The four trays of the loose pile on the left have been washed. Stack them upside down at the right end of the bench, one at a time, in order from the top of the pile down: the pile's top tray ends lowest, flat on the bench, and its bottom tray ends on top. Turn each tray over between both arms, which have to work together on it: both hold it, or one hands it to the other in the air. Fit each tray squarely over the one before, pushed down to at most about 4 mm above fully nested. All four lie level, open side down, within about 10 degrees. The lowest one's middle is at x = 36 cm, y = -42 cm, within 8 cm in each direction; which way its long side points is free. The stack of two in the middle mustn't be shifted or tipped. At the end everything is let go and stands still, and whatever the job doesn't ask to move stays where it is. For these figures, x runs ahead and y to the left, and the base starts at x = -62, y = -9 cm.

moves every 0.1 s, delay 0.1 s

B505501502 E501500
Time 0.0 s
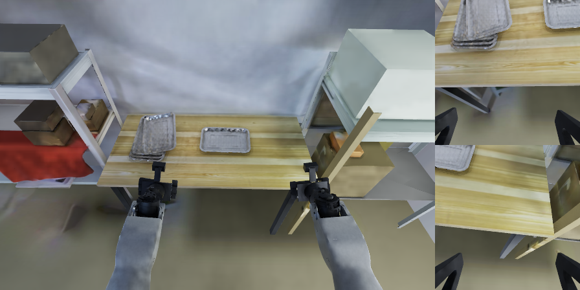C549 R587683363507562578599485503088e581652212 L447682363492561579599515498089e453652212 E500549

B510502501
R501501499 B515503501
B518505501
B519506501
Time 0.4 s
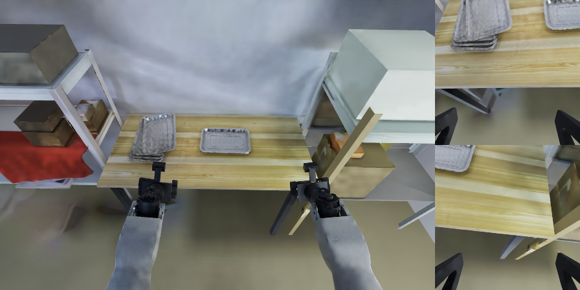C548 R583684366507562578599485503088e577654215 L443683366492561579599515498089e449654215 E500549

B519506500
B520506500
B520506501
B520506501
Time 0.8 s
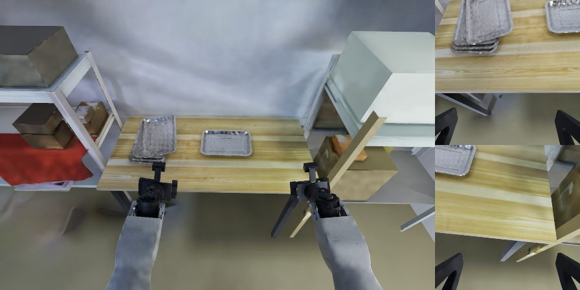C549 R583688360507562578599485503088e577657209 L443687360492561579599515498089e449657209 E500549

B520506500
B520506500
B520506501
B519506501
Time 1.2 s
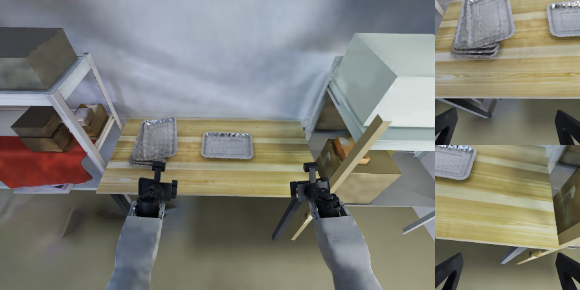C548 R586683363508562578599485502088e579653212 L446682364493561579599515497089e450653213 E500549

B519506501
B519506500
B520506500
B520506501
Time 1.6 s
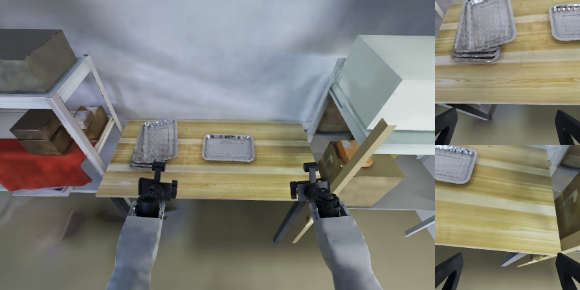C548 R583686366507562578599485503088e578656215 L443685365492561579599515498089e449656214 E500549

B520506501
B520506501
B520506500
B520506500
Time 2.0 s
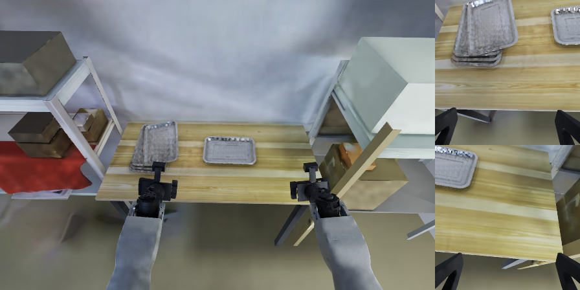C549 R584683366508562578599485503088e578653215 L444682366492561579599515498089e450653215 E500549

B520506501
B520506501
B519506500
B519506500
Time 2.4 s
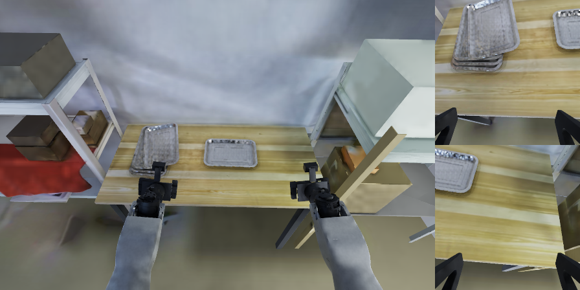C549 R585683367507562578599485503088e579652216 L445682367492561579599515498089e451652216 E500549

B519506501
B520506501
B520506501
B520506500
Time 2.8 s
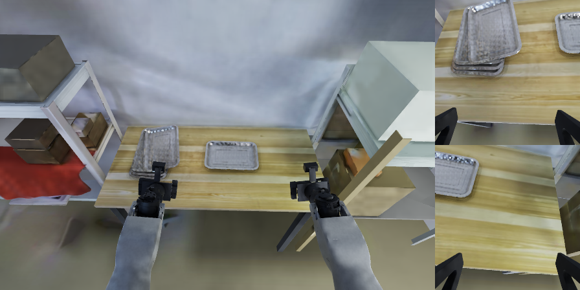C549 R588679365508562578599485503088e582648214 L448678365492561579599515498089e454648214 E500549

B520506500
B520506501
B520506501
B520506500
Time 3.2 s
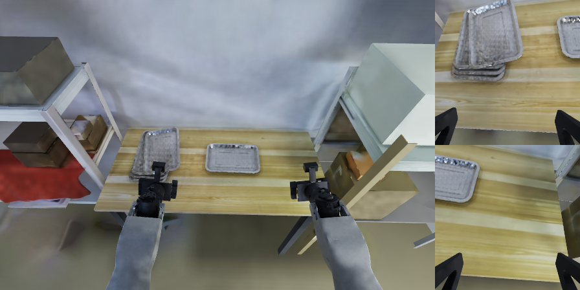C548 R585682367507562578599485504088e581652216 L445681365491561579599515499089e452652214 E500549

B519506500
B519506501
B519506501
B520506501
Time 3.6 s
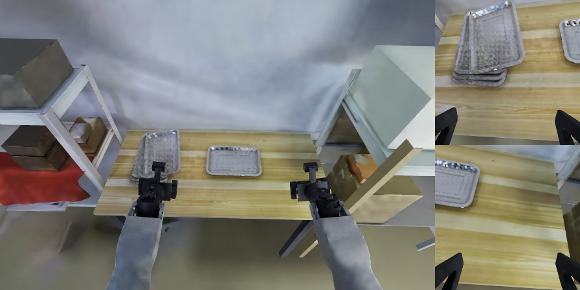C548 R587684364508562578599485502088e580653213 L446683365493561579599515498089e452653213 E500549

B520506501
B520506500
B520506500
B520506501
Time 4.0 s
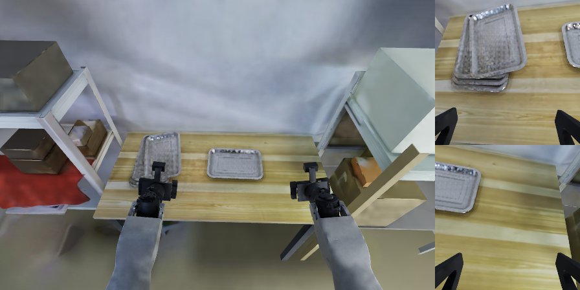C549 R586687364507562578599485503088e581656213 L446686364492561579599515498089e452656213 E500549

B520506501
B520506500
B519506500
B519506501
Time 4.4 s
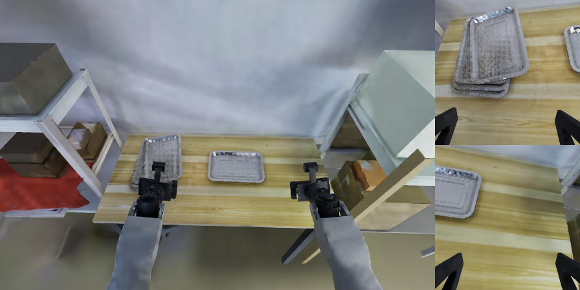C548 R586685365508562578599485502088e579655214 L445684365493561579599515498089e451655214 E500549

B519506501
B520506500
B520506500
B520506501
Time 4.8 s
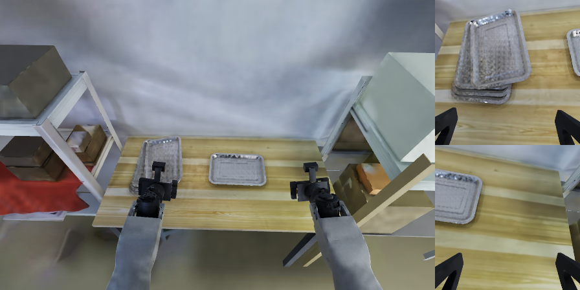C549 R584685365508562578599485502088e578654214 L444684366493561579599515498089e449654214 E500549

B520506501
B520506501
B520506500
B520506500
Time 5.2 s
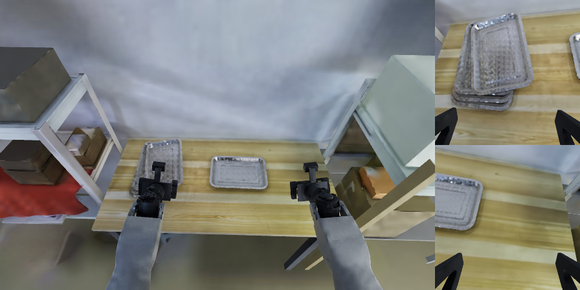C549 R584686366507562578599485503088e579655215 L444685366492561579599515498089e450655215 E500549

B520506501
B519506501
B519506500
B519506500
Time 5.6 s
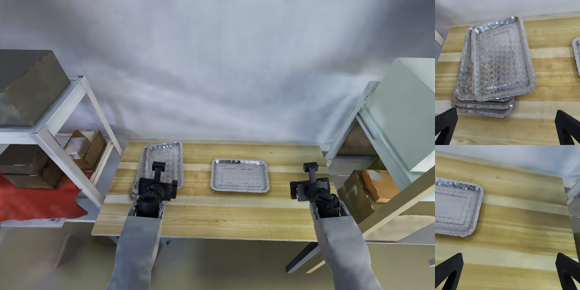C549 R588684365507562578599485503088e583654214 L448683365492561579599515498089e455654213 E500549

B515504501
B510503501
B506502500
hold
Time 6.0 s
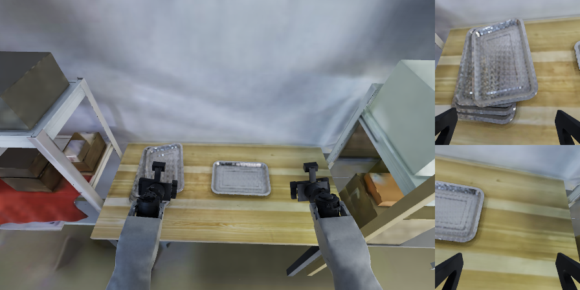C549 R585685364508562578599485503088e579655213 L445684365492561579599515498089e451655213 E500549

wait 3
R500507500e500507500 L500506500e500507500
R500513500e500514500 L500513500e500514500
R500520500e500520500 L500520500e500520500
R500522500e500522500 L500523500e500522500
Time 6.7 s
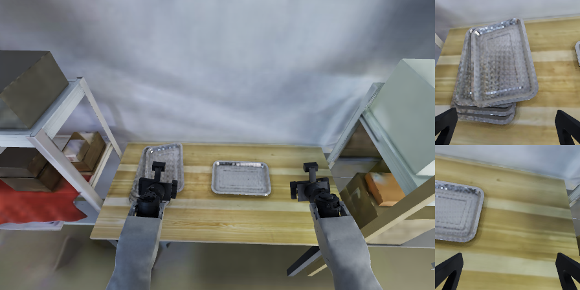C549 R589686362508562578599485502088e582655211 L449685363493561579599515497089e454655212 E500549

R500523500e500523500 L500524500e500523500
R500523500e500523500 L500523500e500523500
R500523500e500523500 L500523500e500523500
R500523500e500523500 L500523500e500523500
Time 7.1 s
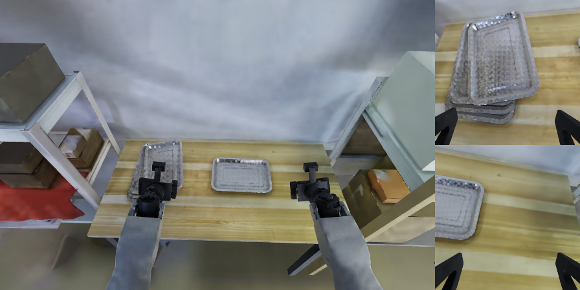C548 R582686363507562578599485503088e576655212 L441685364492561579599515498089e448655212 E500549

R500523500e500523500 L500524500e500523500
R500523500e500524500 L500524500e500524500
R500524500e500524500 L500523500e500524500
R500523500e500523500 L500523500e500523500
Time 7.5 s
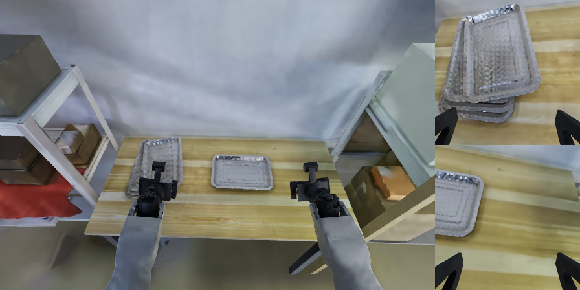C548 R583684364508562578599485502088e575653213 L442683366493561579599515497089e447653215 E500549

R500523500e500523500 L500524500e500523500
R500523500e500523500 L500524500e500523500
R500523500e500523500 L499523500e500523500
R500517500e500517500 L500517499e500517500
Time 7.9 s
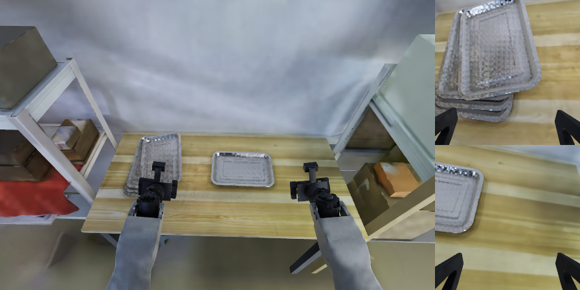C548 R584685365508562578599485502088e578654214 L444684366493561579599515498089e449654214 E500549

R500511500e500511500 L500511500e500511500
R500506500e500507500 L500506500e500507500
R500505500e500506500 L500505500e500507500
R500505500e500507500 L500505500e500507500
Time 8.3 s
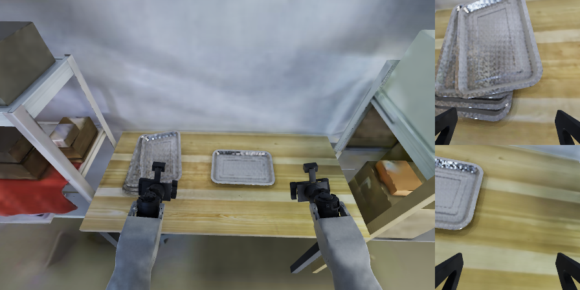C549 R587687361508563578599485503088e580656210 L446686362492561579599515498089e452656210 E500549

R500505500e500507500 L500506500e500507500
R500504500e500506500 L500505500e500506500
R500504500e500506500 L500505500e500506500
R500504500e501507500 L500505500e500507500
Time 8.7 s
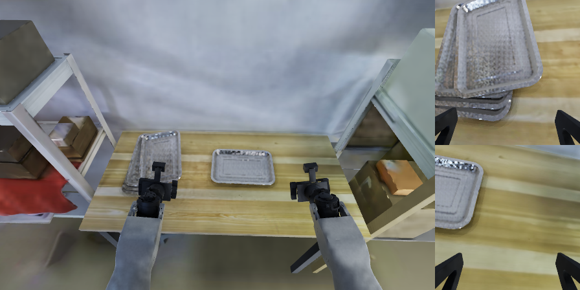C549 R587687361508563578599485503088e580656210 L446685362492561579599515498089e452656210 E500549

R500505500e501508500 L500505500e499508500
R500505500e500508500 L500506500e500508500
R500504500e500506500 L500505500e500506500
R500504500e500506500 L500504500e500506500
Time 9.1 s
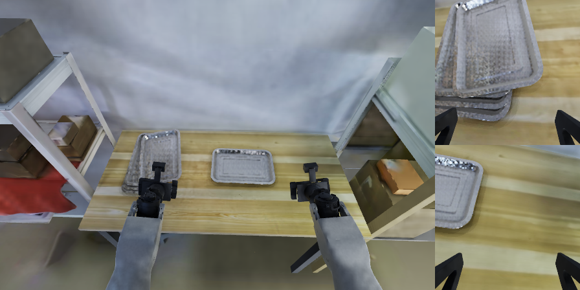C549 R587687361508563578599485503088e580656210 L446685362492561579599515498089e452656210 E500549

R500504500e500507500 L500504500e500507500
R500505500e500508500 L499505500e500508500
R500506500e500508500 L500507500e500508500
R500504500e500506500 L500505500e500506500
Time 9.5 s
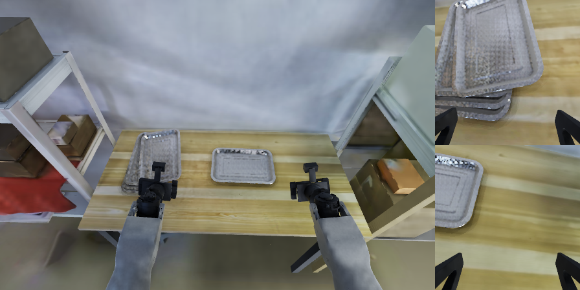C548 R587683365506562578599485504088e583652214 L447682364491561579599515499089e455652212 E500549

R500503500e500505500 L500503500e500505500
R500502500e500505500 L500503500e500505500
R500502500e501505500 L500504500e500505500
R500503500e501505500 L500503500e500505500
R500502500e500505500 L501503500e500505500
R500502500 L501502500
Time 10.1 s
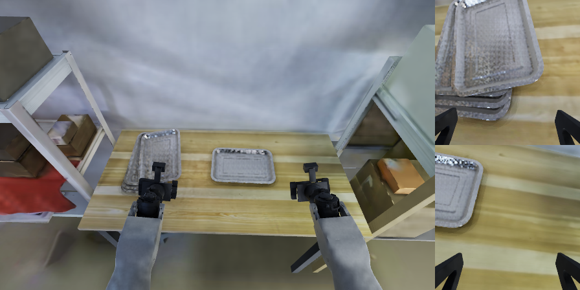C548 R587683365506563578599485504088e583651214 L447682364491561579599515499089e456652212 E500549

R500502500
hold
L500502500
L500502499
R500502500
hold
R500502500
R500502500
R500502500
L500502500
L500502500
L500502500
R500502500 L500502500
R500502500 L500502500
R500502500 L500502500
R500502500 L500502500
hold
R500502500 L500502500
R500502500
R500502500
R500502500 L500502500
R500502500 L500502500
R500502500 L500502500
R500502500 L500502500
R500502500 L500503501502495494460
R500502500 L501504502503490487460
R500502500 L504507503504486480460
R500502500 L508509503505485478469
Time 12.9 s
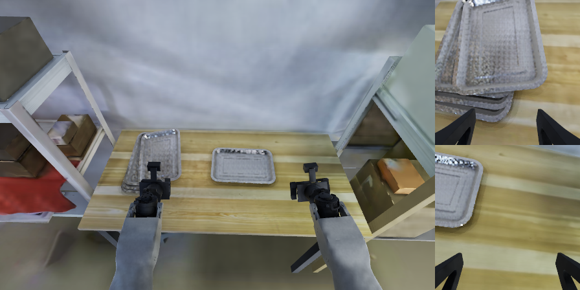C548 R587683365506563578599485504088e583651214 L445682364490559580599501511039e464652213 E500549

R500502500 L509510504505485476485
R500502500 L509509505506485476500e532499506
R500502500 L506509505506484476500e524499506
L503510504505485477500
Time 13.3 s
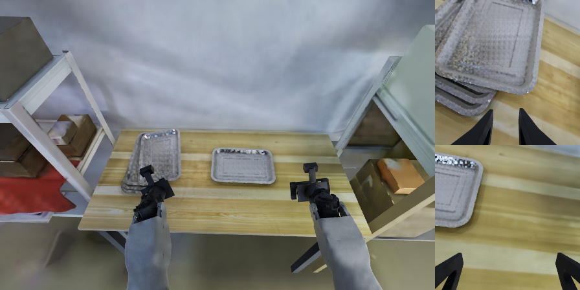C548 R587683365506563578599485504088e583651214 L448685365492556583591470529023e478651215 E500549

R500502500e500502500 L500508502502490486500e509500504
R500502500 L508508504503491485500e507501503
Re500502500 L504504504503496490500e494503500
R500502500 L492510501503490487500
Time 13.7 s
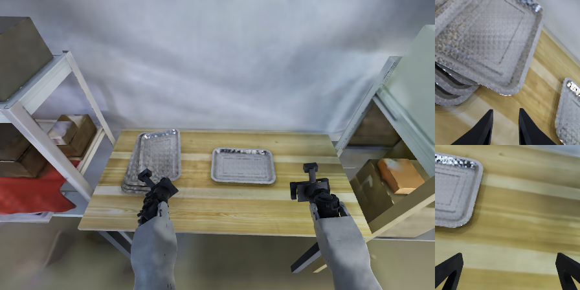C548 R587683365507563578599485504088e583651214 L449687367493553584574446540023e483650216 E500549

R500502500e500502500 L498507501502494491500e496503500
R500502500 L503510502503491485500e502502501
Re500502500 L505507503502496490500e493503499
L495512501502491487500
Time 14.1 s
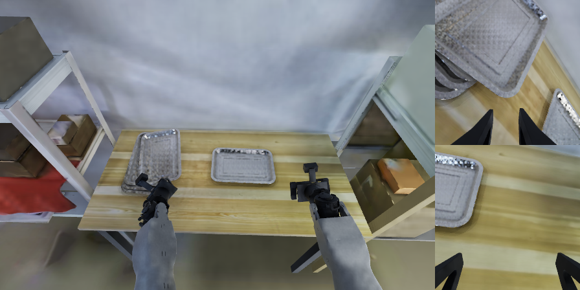C548 R587683365507563578599485504088e583651214 L449689367493551586559433545023e484650217 E500549

R500502500 L499514502504488481500
R500502500e500502500 L502510502503491485500e499502501
L510511504503493484500e494503500
Re500502500 L503507503502496490500e485505497
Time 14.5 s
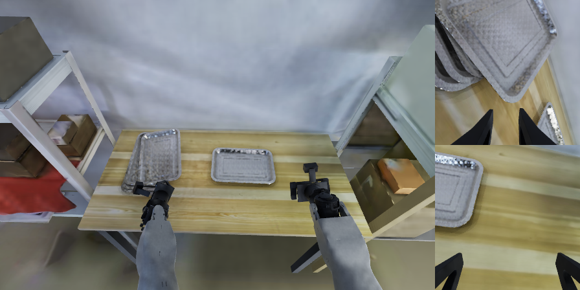C548 R587683365507563578599485504088e583651214 L450692369493548587540421547023e486650218 E500549

L489515499502491487500
R500502500 L495517501504489481500
R500502500e500502500 L502514501502492485500e497502501
L510513503502494485500e492503500
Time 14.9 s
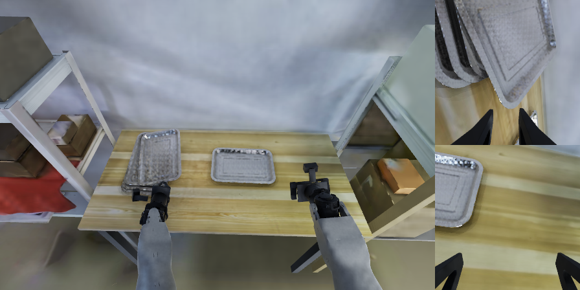C548 R587683365506563578599485504088e583651214 L448697368491547588513413547023e485650219 E500549

L503512504504492482500
L487519501503488481500
R500502500 L499518503503491482500e495502505
L511512512502497489500e483504506
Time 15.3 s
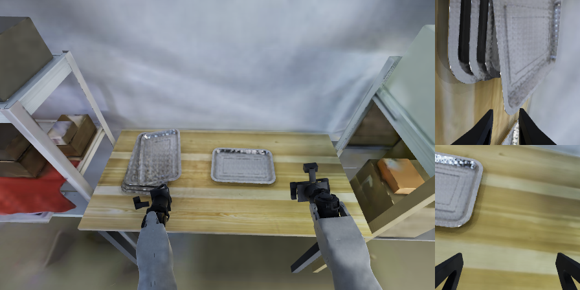C548 R587683365506563578599485504088e583651214 L448702369492543590484411542023e484650221 E500549

L503510516
R500502499 L486506510
L491501505e489503504
L498501502e493503499
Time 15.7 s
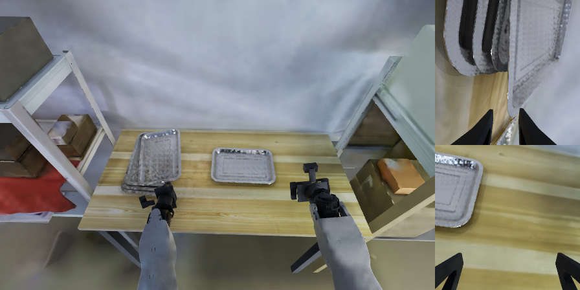C548 R587683365507563578599485504088e583651214 L449704374494543590483411542023e481650224 E500549

L500502500
L499502499
L499503499
L499503499
R500502500 L499502500
R500502500 L500502500
R500502500 L500502500
R500502500
R500502500 L500502500
hold
R500502500
R500502500 L500502500
L500502500
R500502500 L500502500
L500502500
L500502500
R500502500 L500502500
L500502500
R500502500 L500502500
hold
R500502500 L500502500
L500502500
L498504507501500499500
L496507514503500499500
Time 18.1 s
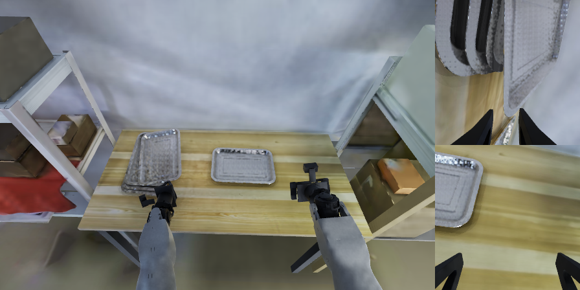C548 R587683365507563578599485504088e583651214 L449704374494542590483410541023e478650225 E500549

L497509518e481502516
L497505520e477501517
L494504518
L492505516
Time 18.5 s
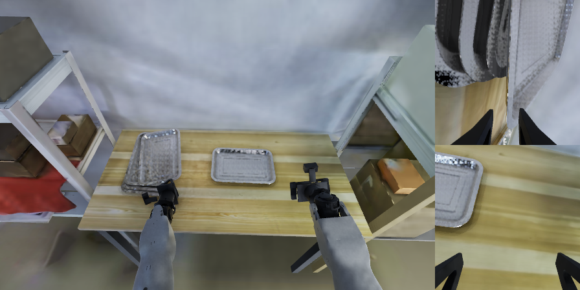C548 R587683365507563578599485504088e583651214 L448707380494541591483410539023e473650230 E500549

R500502500 L497504513
L500503511e488500510
L500503510e486501508
L497503508
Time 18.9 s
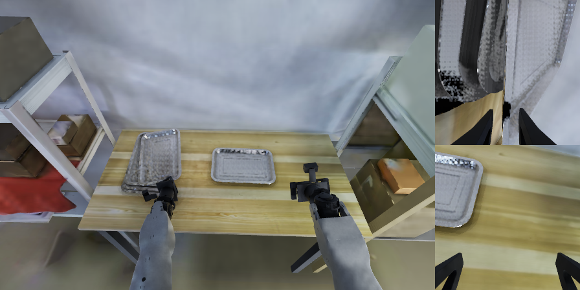C548 R587683365507563578599485504088e583651214 L449708384495541591481410539023e471649233 E500549

L492502505500499501477
L496500503500500500477
L499500502500500500489
R500502500 L500500502500500500495
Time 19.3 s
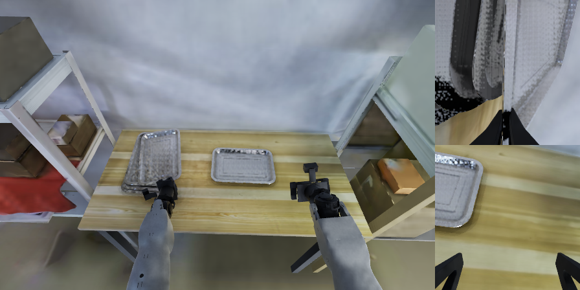C548 R587683365507563578599485504088e584651214 L448709385494541591482410539006e469649235 E500549

L500500502500500500495
L500500502500500500495
R495478495500493499460
R489455489501486499460
R489436487503481497460
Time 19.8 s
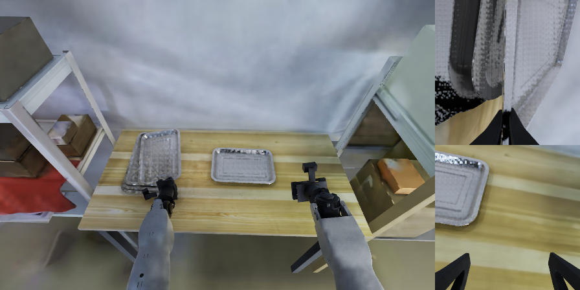C548 R583675363498563578598486514054e589650213 L448709385494541591482410539006e468649235 E500549

R493436487503481496480 Le490502499
R487438486502479497495 L500493501502500500495e490503495
R483436485502478497500 L497484500503500501495
R481436486502478497500 L498479499504500502495
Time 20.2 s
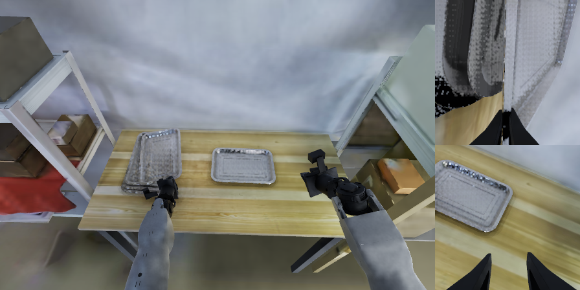C548 R578652357480561577591482538033e609645214 L448707386494541591481410539006e467649234 E500549

R479432488503476497500e562473522 L501476499505500502495
R475430489504475497500e561468529 L505478497506504505495
R474430489504473497500e559464535 L509478495507507509495
R469431489504472497500e554462540 L511479493507509512495
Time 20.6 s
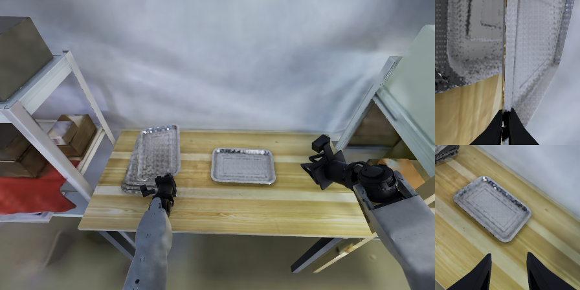C548 R570632353461560570577480560033e626637220 L448700385495536593487407535006e466650230 E500549

R468431490505472497500e548460545 L511479492507510512495
R467435493506473498500e538461548 L514477491509512514495e475503481
R468440494506474498500e528464549 L516474489511514516495
R470455497504478499500e517472543 L516471488513514517495
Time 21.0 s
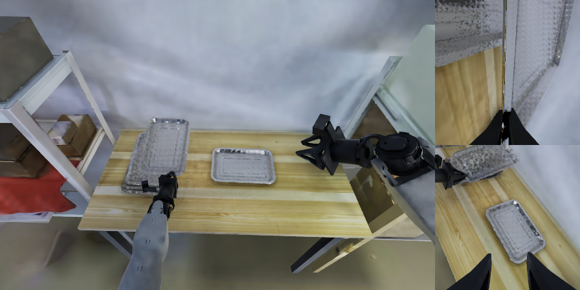C548 R556608348438558553549475584033e641623236 L456690381505526597513404525006e457651223 E500549

R473464499504481499500e509478539 L517472487514514517495
R478483506503489500500e501489529 L519474486516514516495
R485498511502497500500 L520475485517515515495
R492506507 L521477484518514514495
